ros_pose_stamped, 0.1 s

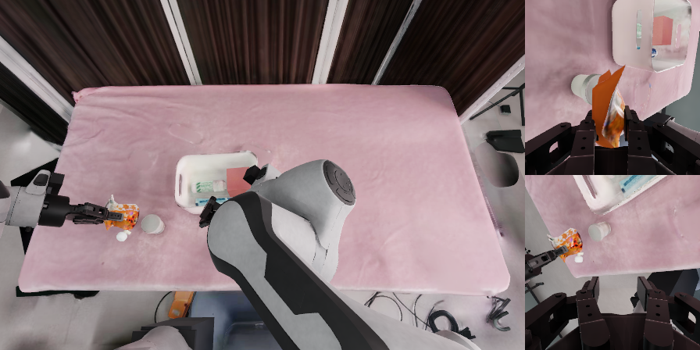R 281 79 263, -1 66 -75, -40 -69 -60, 42. L 339 374 145, 2 -75 -66, 2 -66 75, 23. Camera 146 -40 862, 40 2 -92, -1 -100 -3
right_pose: {position: {x: 0.2811, y: 0.0787, z: 0.2629}, orientation: {x: -0.917, y: 0.188, z: 0.078, w: 0.343}}
right_gripper: {position: 0.0423}
left_pose: {position: {x: 0.3387, y: 0.3739, z: 0.1448}, orientation: {x: 0.911, y: 0.014, z: 0.005, w: 0.412}}
left_gripper: {position: 0.0228}

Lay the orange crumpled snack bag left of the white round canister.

right_pose: {position: {x: 0.2811, y: 0.0781, z: 0.2624}, orientation: {x: -0.918, y: 0.189, z: 0.079, w: 0.341}}
right_gripper: {position: 0.0422}
left_pose: {position: {x: 0.3408, y: 0.4228, z: 0.1100}, orientation: {x: 0.910, y: 0.011, z: 0.003, w: 0.415}}
left_gripper: {position: 0.0001}
